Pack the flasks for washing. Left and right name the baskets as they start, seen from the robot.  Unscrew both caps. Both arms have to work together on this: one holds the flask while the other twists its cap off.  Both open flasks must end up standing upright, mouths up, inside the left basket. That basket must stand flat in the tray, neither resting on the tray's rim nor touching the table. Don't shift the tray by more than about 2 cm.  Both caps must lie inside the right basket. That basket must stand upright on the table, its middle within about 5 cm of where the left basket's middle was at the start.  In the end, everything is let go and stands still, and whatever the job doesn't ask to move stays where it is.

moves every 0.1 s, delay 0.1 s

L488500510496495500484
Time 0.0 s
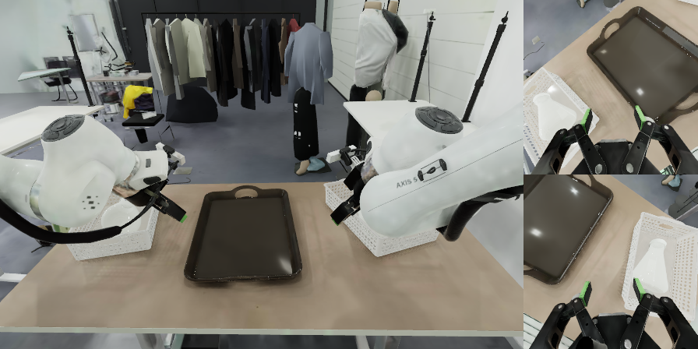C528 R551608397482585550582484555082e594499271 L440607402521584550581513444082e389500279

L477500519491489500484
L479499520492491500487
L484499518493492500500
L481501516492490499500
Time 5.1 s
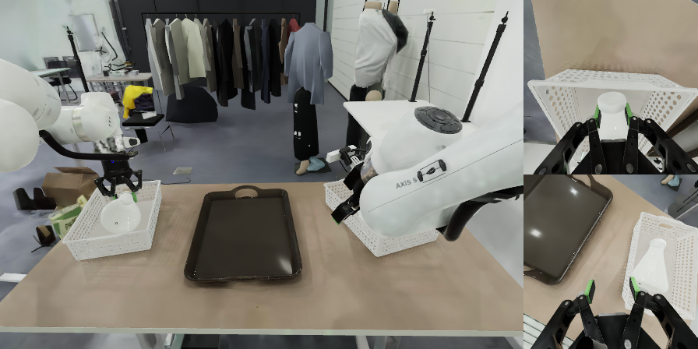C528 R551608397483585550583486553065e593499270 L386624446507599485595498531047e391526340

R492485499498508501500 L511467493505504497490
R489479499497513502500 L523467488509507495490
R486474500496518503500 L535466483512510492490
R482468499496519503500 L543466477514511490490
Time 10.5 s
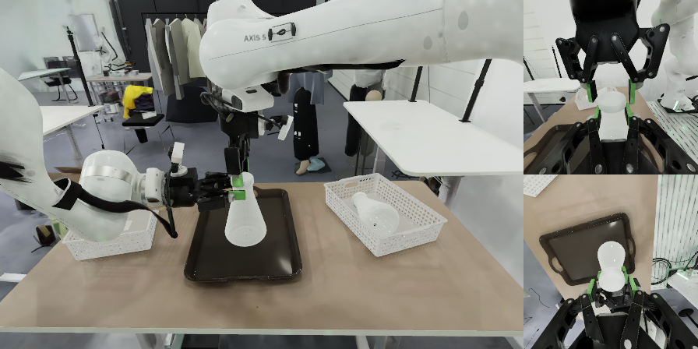C528 R487580393500600500486500401053e577511312 L490584393600500504504500400047e397504305

R500500500500500500460
R500500500500500500460
R500500500500500500460
R500500500500495500490
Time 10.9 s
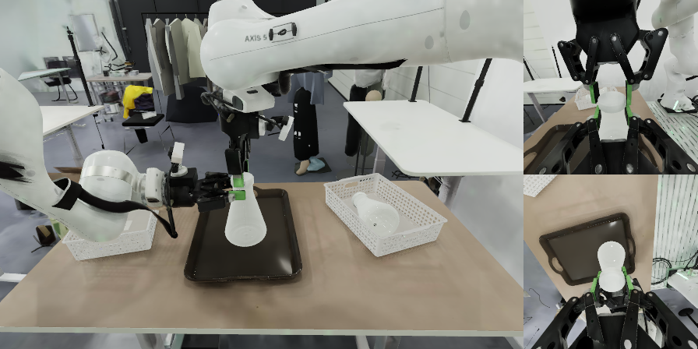C528 R487580393500600500486500401052e577511312 L490584393600500504504500400047e397504305

R500500500500490500490
R500500500500480500490
R500501500500473500490
R500500500499465500490
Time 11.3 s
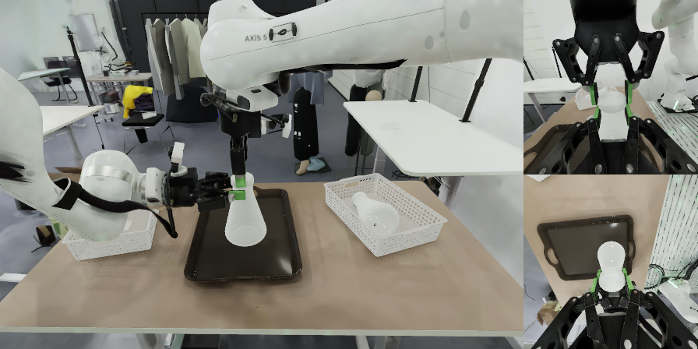C528 R487580393500600500508500400052e577511312 L490584393600500504504500400047e397504305

R500500500499458500490
R500500501500451500490
R500500501500447500490
R500500501500446500490
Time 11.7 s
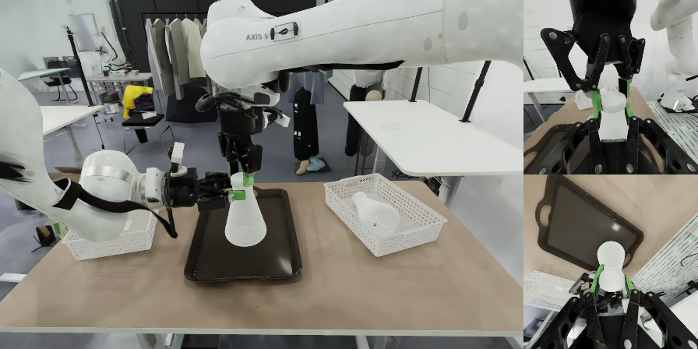C528 R487580392500600500575500434052e577512314 L490585393600500504504500400047e397504305

R500500501500446500490e499502504
R500500501500445500490e500502502
R500500501500444500490
R500500501500444500490
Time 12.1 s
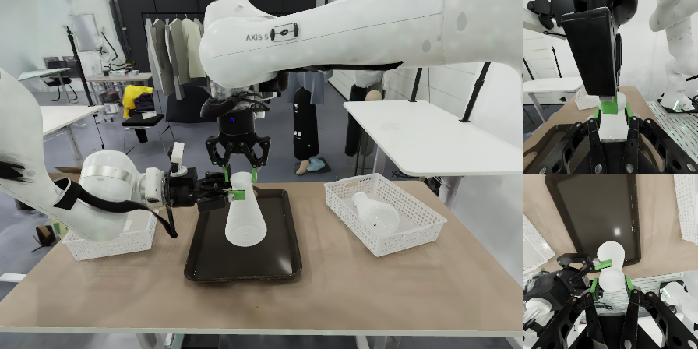C528 R487579392501600500600499508052e578513316 L489585393600500504504500400047e397504305

R499502502500446500490
R499504502500467500490 L501498500
R499500501500490500490 L501498500
R499495501 L501498500
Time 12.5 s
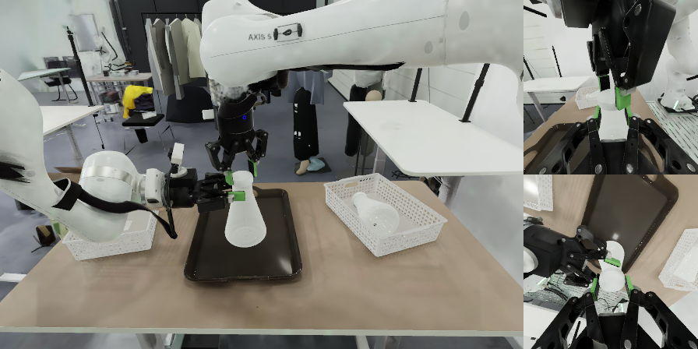C528 R487579393501600500584499554052e579514317 L489585393600500504504500400047e397504305

R499489501
R498485501
R498489501 L499503499
R499497500 L499503500
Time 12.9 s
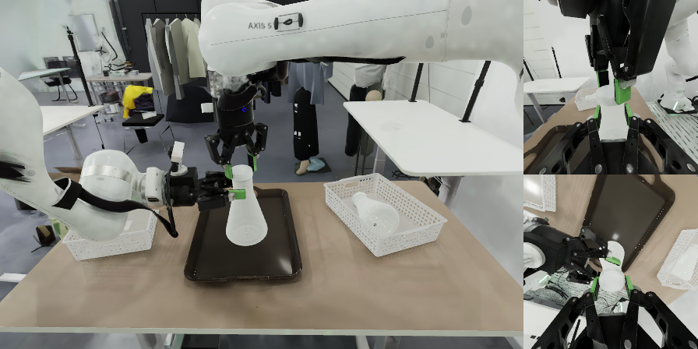C528 R487574393501600500584499554052e578514317 L490584393600500503503500400047e397504305

R500502501 L498501501
L498501501
L498501501
L498501501
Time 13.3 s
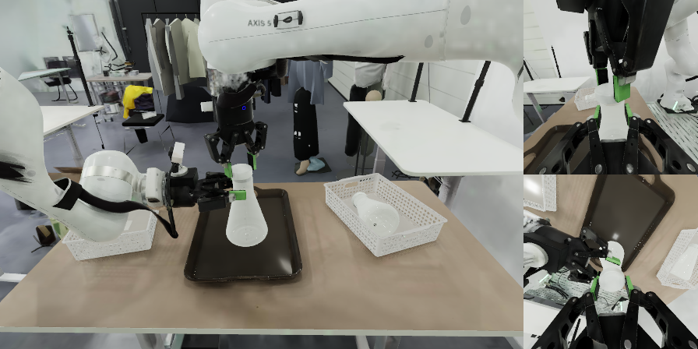C528 R487574393501600500584499554052e578514317 L490584393600500503503500400047e397504305

L498501501
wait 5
R513493504500506500490 L495496503500499500490
R525486508500512500490 L489491506
R522487505499509501490 L490492505
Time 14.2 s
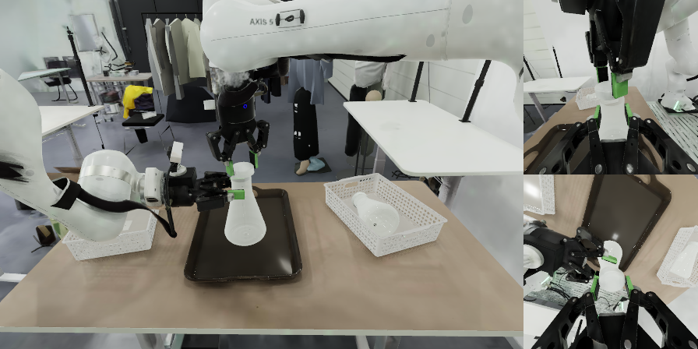C528 R492571395501600500588499547052e579513317 L487583394600500505505500400047e396504304

R516496502499506500490 L486489507500498500490
R515504502500507500490 L480484511500497500490
R523501507501509500490 L472478514500496499490
R522499505500509501490 L473479512499497500490
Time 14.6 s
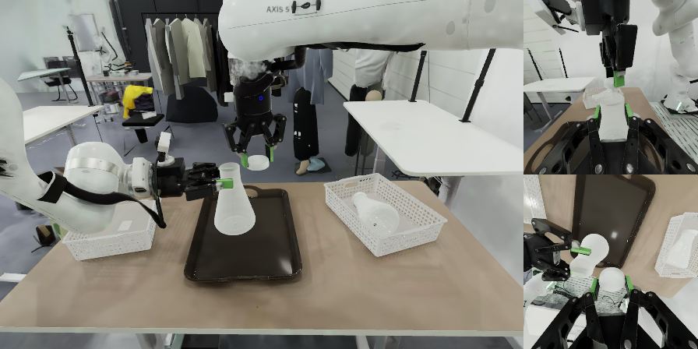C528 R500570397500600500593500537052e582511314 L479576399600500509509501400047e394503301

R519500504500508500490 L476482512499497500490
R518502505500508500490 L475480513500497500490
R514501504500506500490 L482485509
R515500503500507500490 L482487509500497500490
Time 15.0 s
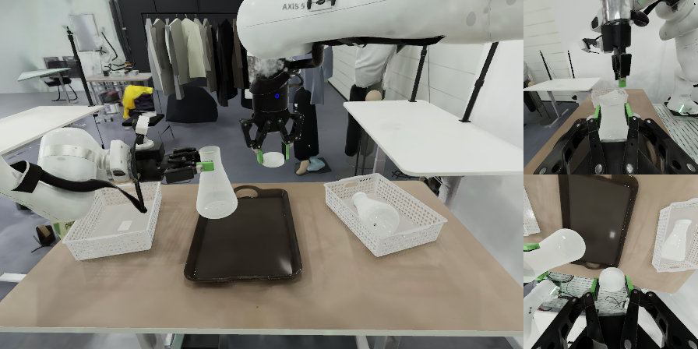C528 R507570399501600500596500527052e585508310 L469569404599500513513501401047e390501296

R520500505500509500490 L480485512499496500490
R522500506500509501490 L477482513499496500490
R524500507500510501490 L477487512500496500490
R529501508501513500490 L475493514500495500490
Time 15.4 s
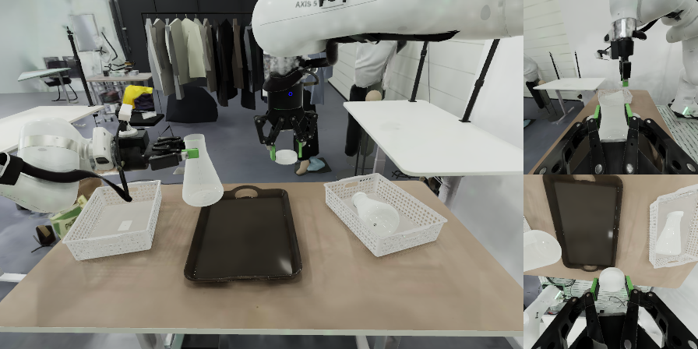C528 R515570402500600500599500513052e586507307 L460563408598500519519501402047e388501293

R532501509500513500490 L473494515500494500490
R531502509500513500490 L473498514500494500490
R531503509500514500490 L473505515500494500490
R530502508501513501490 L473508516500495499490
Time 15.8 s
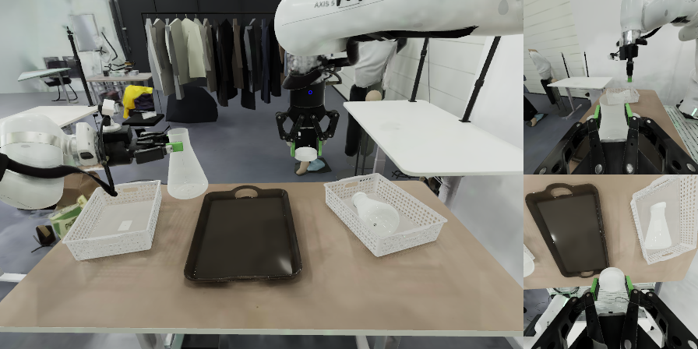C528 R529571407501600500600499493052e588505304 L448563415596500528528501404047e387501293

R530505508501513501490 L473508516500495499490
R530508508500514500490 L472507517500494499490
R529509509500513500490 L473507516500494500490
R528510510500513501490 L473507516500494500490
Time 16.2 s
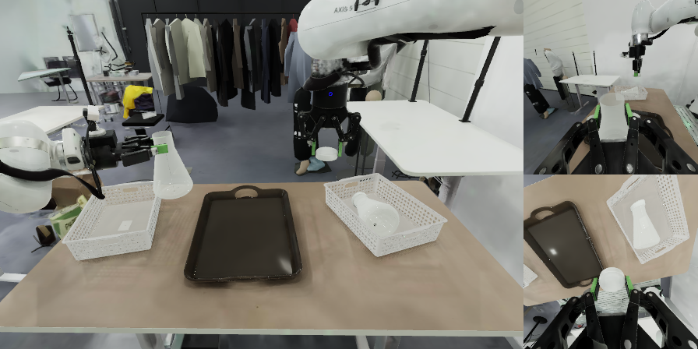C528 R540573410501600500597499476052e589504301 L438566420594500535535500406047e386501296

R529513508500514501490 L472508517500494499490
R528514507500513500490 L472508517500494499490
R527516508501513500490 L473508516501495499490
R526516508501514500490 L473507517501494500490
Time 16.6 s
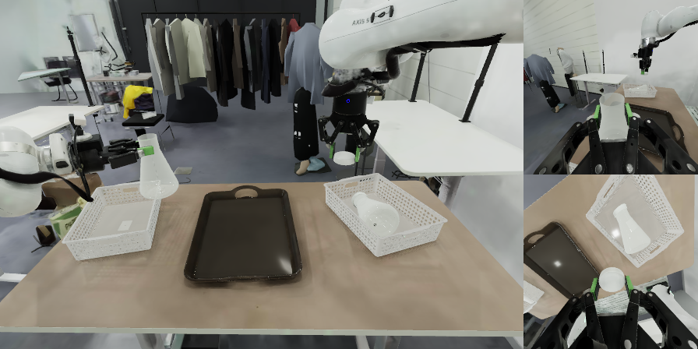C528 R553579414500600500590500456052e592504302 L424570427590500544544500410047e385502300

R526518508501513500490 L473507516500494500490
R526518508500513500490 L473507516500495500490
R525518508500514501490 L472507518500494499490
R526518509501513500490 L472508517500494499490
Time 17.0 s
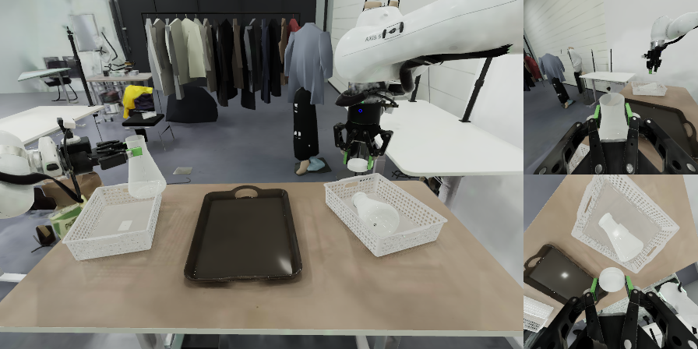C528 R564587417500600500579500439052e594505303 L412573434585500552552500415047e384504305

R527518509501513500490 L473508515501495499490
R526519508500514500490 L472507517501495500490
R526518509500513500490 L472508517500494500490
R527519510501513500490 L473508517500494500490
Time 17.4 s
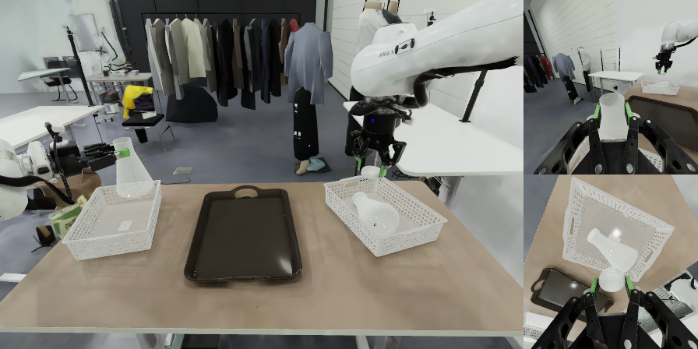C528 R574594420500600500567500426052e596505305 L402576439581500558558501419047e383506310

R526518509501514500490 L473507516500494499490
R526518507500513500490 L472508517500495499490
R525518508500512500490 L482506512500497499490
R522515508501512500490e502504507 L491502508501498500490
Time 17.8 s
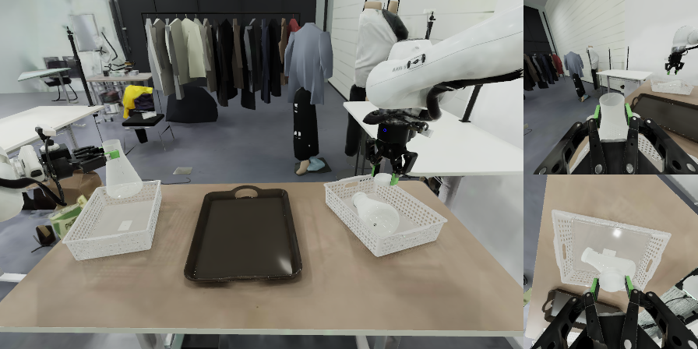C528 R586602424500600500550500413052e600507308 L390579446576500564564500424047e382508315

R520513507501510500490e500503506 L495500505
R515510505500508500490 L494501504500498500490
R508506503500505500490 L496502503
R508504504500504500490 L499501502
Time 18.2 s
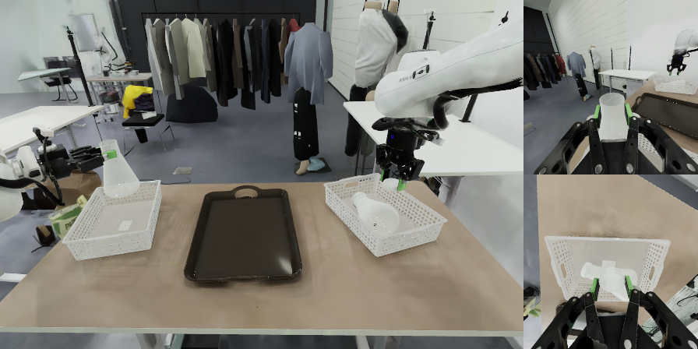C528 R592607426500600500540500408052e601508311 L388580447575500566566501425047e381509316

R509504503501504500490
R510505503501504500490
R508505503500504500490
R506504502500504500490
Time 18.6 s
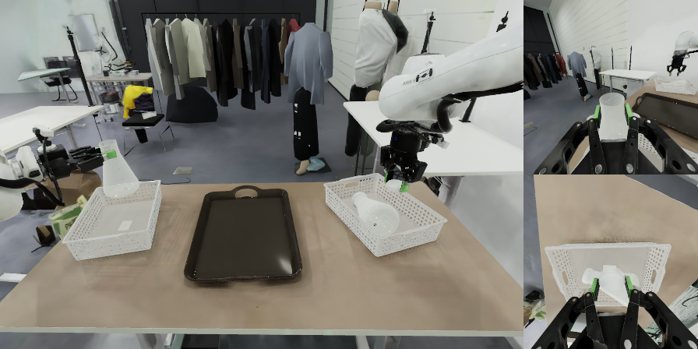C528 R595609427500600501535501406052e602509312 L388580447575499566566500425047e381509316

R506503503500503500490
R507503502500503500490
R506503502500503500490
R504502501
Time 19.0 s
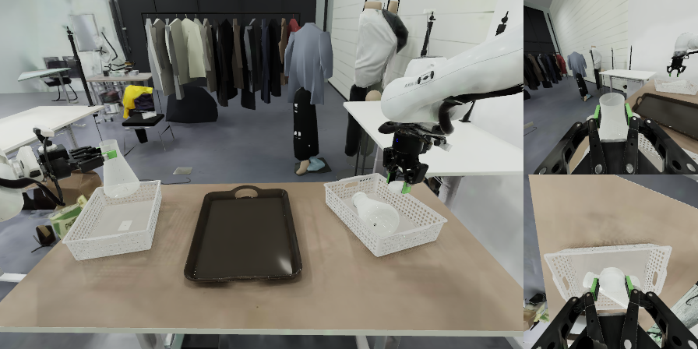C528 R597611428500600500531500405052e603510313 L388580447575499566566500425047e382509317

R502500501
hold
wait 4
R501514499 L501515501
R501529499 L501530501
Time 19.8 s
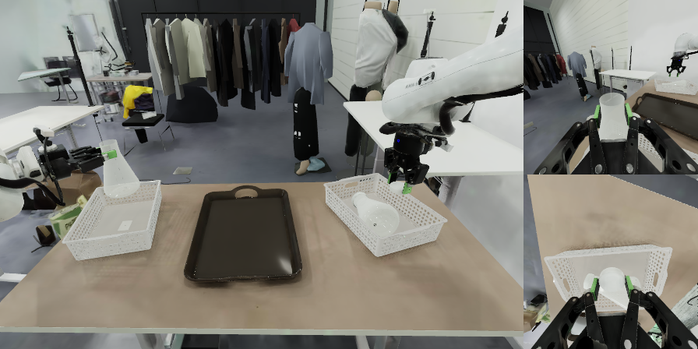C528 R598612428500600500530500405052e603510314 L388581447575500566566500425047e381510318

R500530499501500499490 L501529501
R500528501 L499524500
R500527499 L499523500
R500533499 L500529500
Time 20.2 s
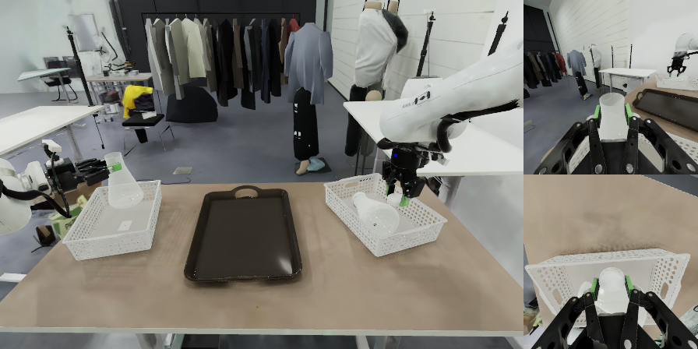C528 R598624427501600501531500405052e604512317 L388593447575500566566500425047e381513324

R501529501 L500524500
R501520501 L499514501
R500512501 L499507500
R500510501 L500506500
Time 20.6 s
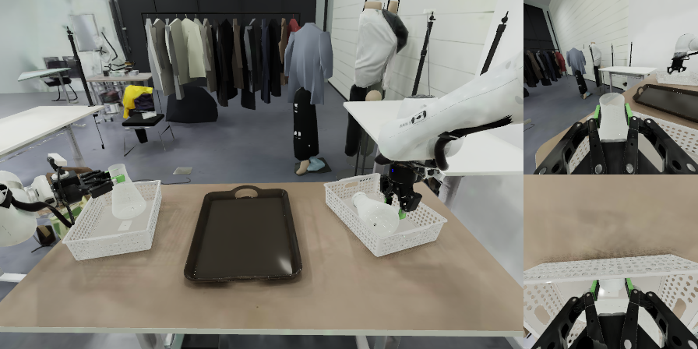C528 R598634427501600501530501405052e606515320 L388601447575500566566500425047e381517329

R500504501500500500514 L500502500501501500525
R500500500500500500514 L499501499500501500525
R500498500500500500514 L498501498500500500525
R501497500500501500508 L498500497500500500519
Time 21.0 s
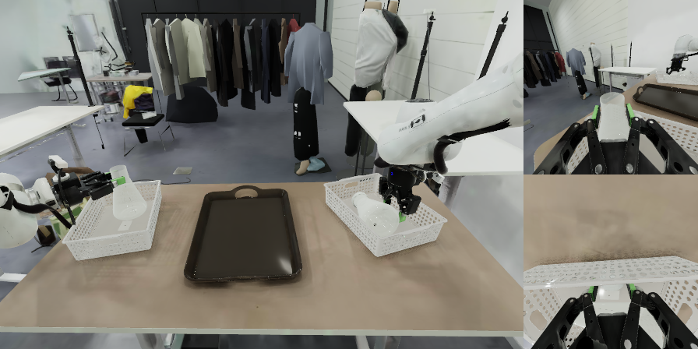C528 R598635428501600501531501405066e606515321 L388602448575499566566500425061e380517330

R500488500499498500500 L492498491500500500511
R499479500499495500500 L486496486
R495472502498488501500 L482496483496498502500
R492473502497484502500 L484496484492495503500
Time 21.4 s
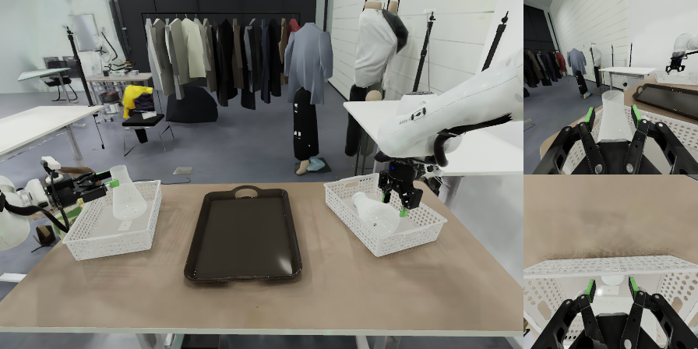C528 R597627428501600500539500408066e605514320 L382601444574500567567499426072e380515326

R490477505497482503500 L490499488487492504464
R490479506497481503500 L493501489484490504464
R487483507497481503500 L493505492483489505467
R486484508497481502500 L492505492484489505476
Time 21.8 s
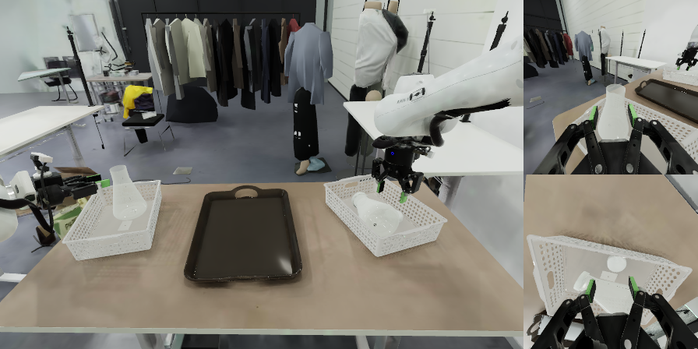C528 R593618430499600496563498422066e605515320 L378601440564519575577488437052e381508315

R486487509497480502500 L491506492484489505484
R488490508497480502500 L492507492484489505493
R489495508497481502500 L493506492483490505500
R490497507497481502500e496510513 L493506492483490505500
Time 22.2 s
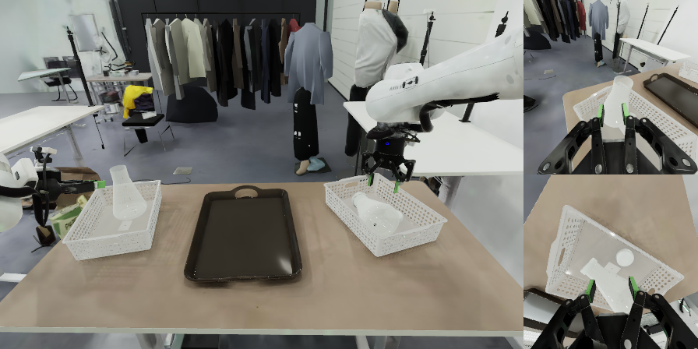C528 R588614434498600492583497444066e605518324 L375604437550540577587481454036e383504306

R488498507497481502500e495511514 L491507492483489505500
R487497508497481502500 L491507493484489505500
R489499508497481502500 L492507492484490505500
R490500508497480502500 L491506492483490505500
